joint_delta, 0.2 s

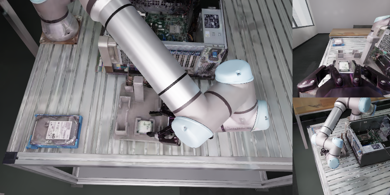R joints 43 -35 54 -57 -125 -24, 450 396 62, -8 -88 -47, -100 8 1, 62. Camera 682 388 700, -46 -1 -89, -3 100 0

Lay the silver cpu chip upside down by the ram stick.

R509508489502491501501
